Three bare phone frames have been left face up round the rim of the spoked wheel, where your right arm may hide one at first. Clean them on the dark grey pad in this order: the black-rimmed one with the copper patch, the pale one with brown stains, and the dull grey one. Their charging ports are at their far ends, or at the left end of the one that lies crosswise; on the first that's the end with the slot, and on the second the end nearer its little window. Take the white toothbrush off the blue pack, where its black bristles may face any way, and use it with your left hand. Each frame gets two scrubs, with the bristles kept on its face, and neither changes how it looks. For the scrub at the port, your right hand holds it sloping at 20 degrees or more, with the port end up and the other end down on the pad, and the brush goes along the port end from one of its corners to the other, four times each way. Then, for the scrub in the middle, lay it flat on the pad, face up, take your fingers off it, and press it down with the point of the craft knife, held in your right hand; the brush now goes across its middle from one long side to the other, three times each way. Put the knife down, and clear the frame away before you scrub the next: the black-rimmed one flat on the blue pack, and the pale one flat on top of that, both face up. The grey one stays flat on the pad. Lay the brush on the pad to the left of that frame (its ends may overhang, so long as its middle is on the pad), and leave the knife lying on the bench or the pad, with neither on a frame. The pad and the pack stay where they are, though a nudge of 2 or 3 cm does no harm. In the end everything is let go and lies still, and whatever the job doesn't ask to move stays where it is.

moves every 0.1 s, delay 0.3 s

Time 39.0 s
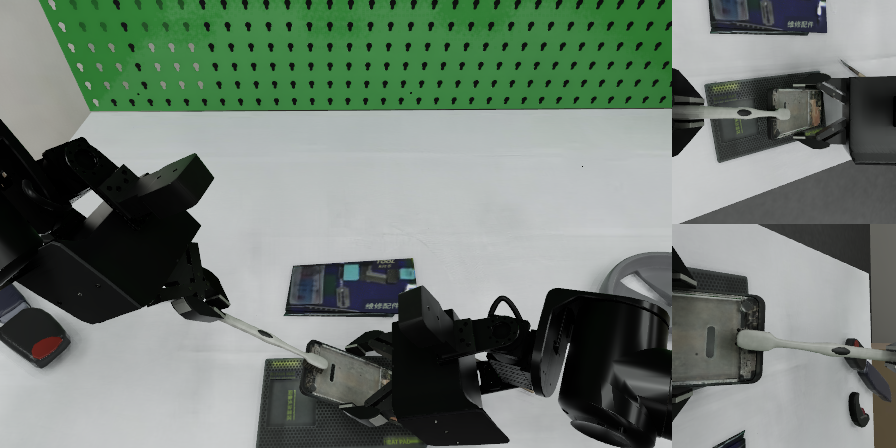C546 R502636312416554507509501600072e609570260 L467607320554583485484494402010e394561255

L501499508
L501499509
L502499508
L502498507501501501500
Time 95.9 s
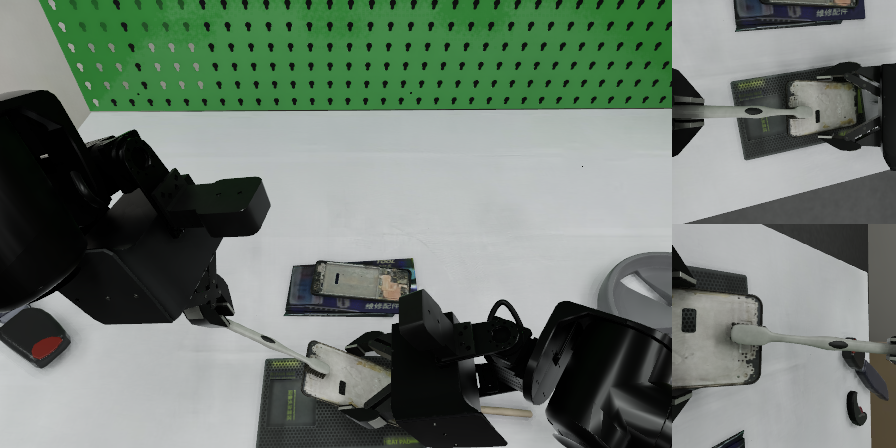C546 R502637312415553508510500600073e604581248 L468608316530595490483495402010e394556261

R501502500 L503499511e508505507
R501502500 L504499523
R502502500 L504498524
R502502500 L503498521
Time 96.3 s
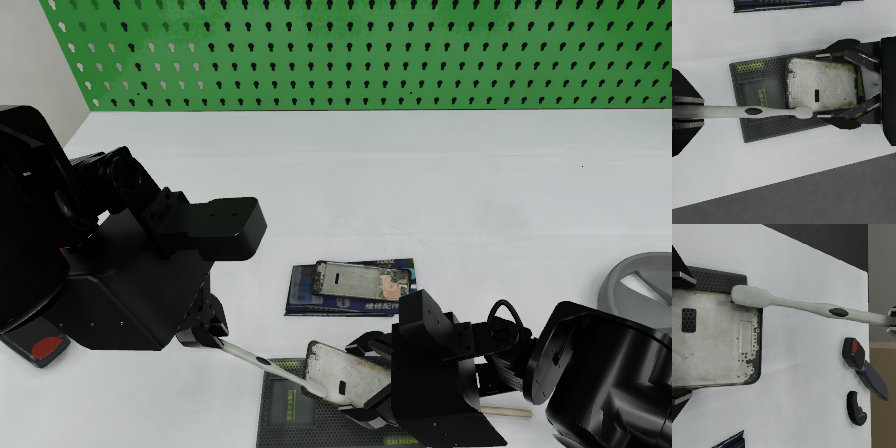C546 R502637312415553508510500600073e604581248 L468608312529595489482494402010e393555259

R501502500 L503498517501500501500
R501502500 L503498513
R502502500 L503498510
R502502500 L502499509
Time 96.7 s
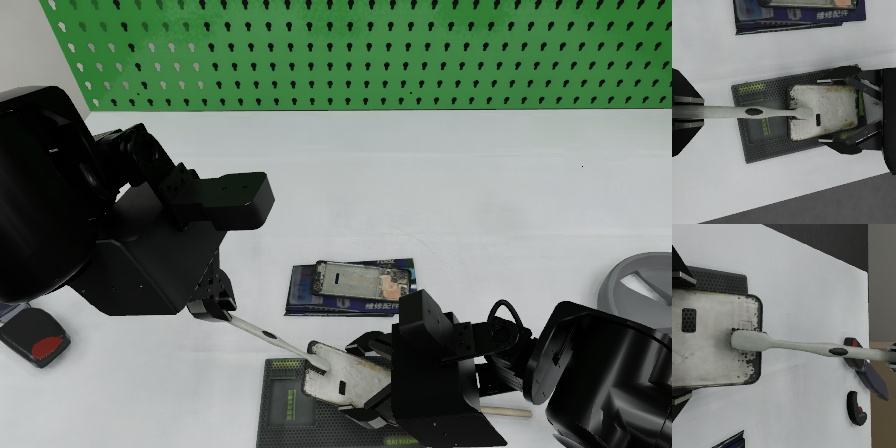C546 R502637312415553508510500600073e604581248 L468608320529595490482495402010e397557263

R501502500 L502499508
R501502500 L502499507
R501502500 L501499507
R501502500 L501499506
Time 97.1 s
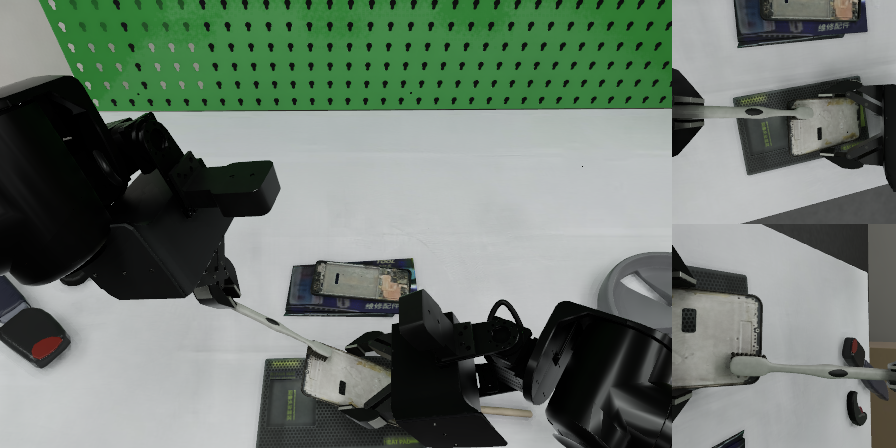C546 R502637312415553508510500600073e604581248 L469608324529595490483495402010e399557265

R502502500 L501499504
R502502500 L502499501
R501501500
R501501500
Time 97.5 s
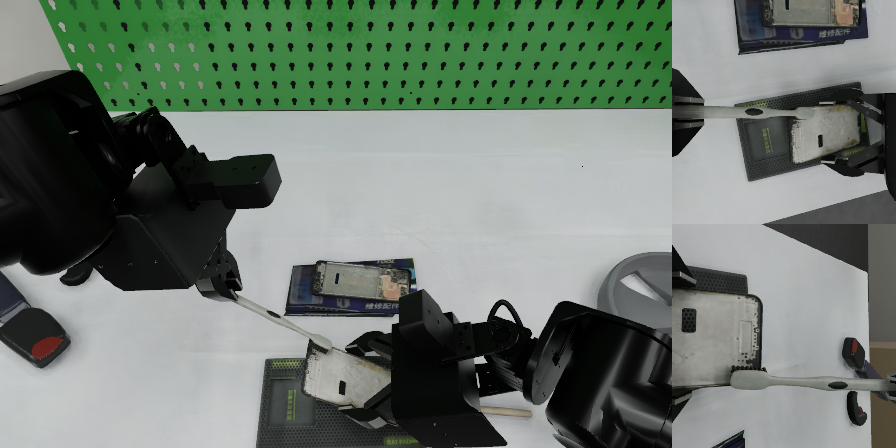C546 R502637312415553508510500600073e604581248 L469608327529595490483495402010e400557266

R502502500
R502502500
R501501500
R501501500
R502502500
R502502500
R498503500499500496490 L498495500
R495504500499500492490 L497489501
R494507500499499488490 L496486502
R492507501499499486490 L496486502
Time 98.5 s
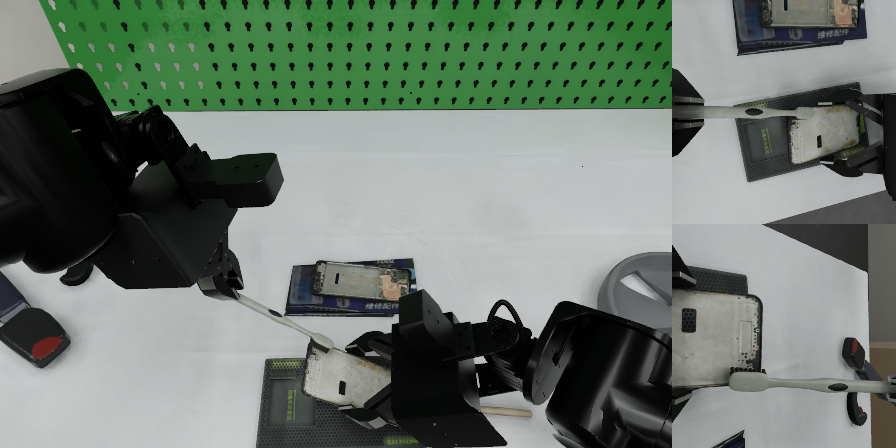C546 R502637312416553508510500600073e603581249 L469607327529595490482495402010e400557267

R491507503500499486490 L497491501
R491505503500499488490 L498496501
R492502503501499490490
R492500503501499493490
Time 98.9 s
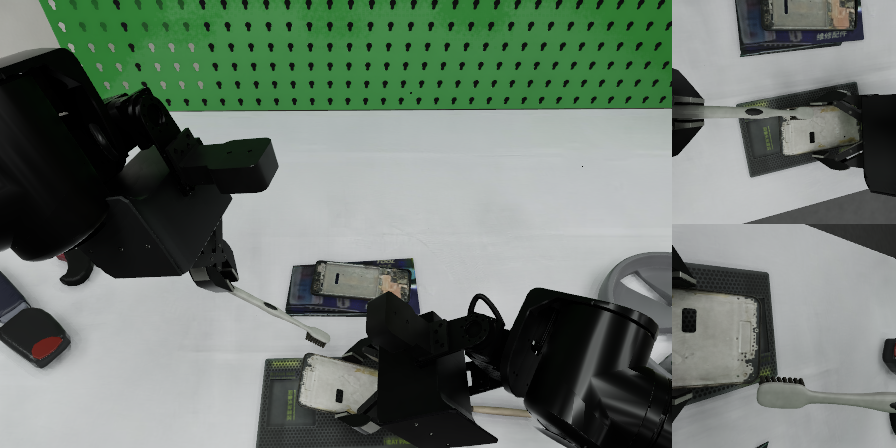C546 R501642312428569506510502599074e601580253 L468603327528595490482495402010e399555267

R492500503501499494490 Le498493502
R493501502500499494490 Le498493502
R493499502500499497490 L498500501
R494498502501499498490 L500500500
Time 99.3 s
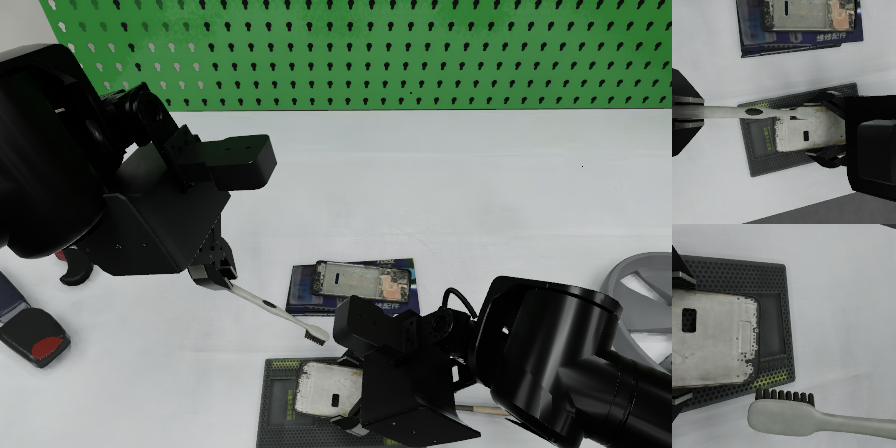C546 R500646312439579505510501599073e597580258 L468602327529595490482495402010e399555267

R496500502501500497490
R495499501500500498517
R494496502501499500517
R495496501501499501514
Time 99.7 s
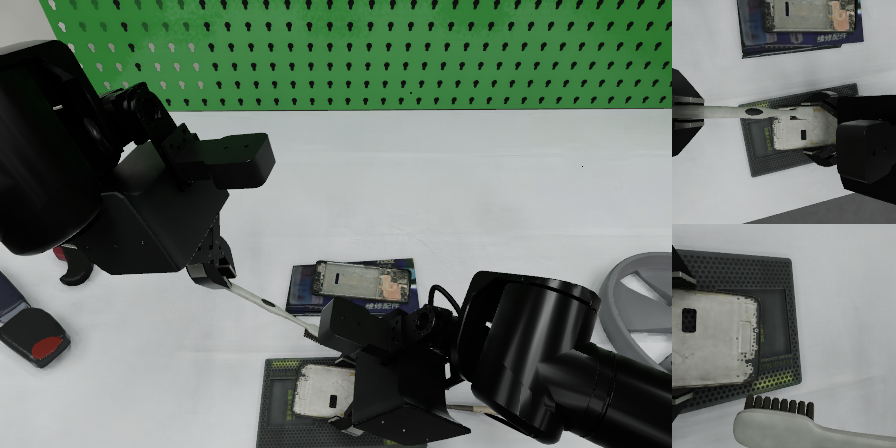C546 R500648312445583505510501600073e594580260 L468602327528595490482495402010e398554267

R496496501501499501505
R496496501
R496496500
R497497500
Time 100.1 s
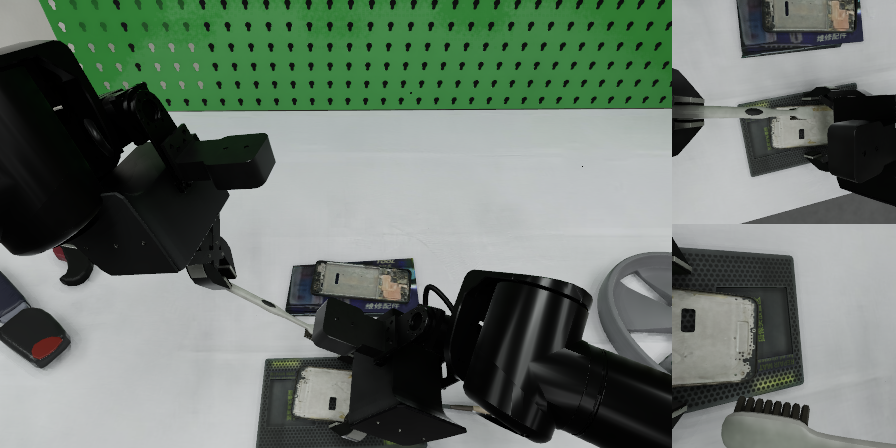C546 R500648312446584505510500600088e593580261 L468602327529595490482495402010e398553267

R498498500
hold
hold
hold
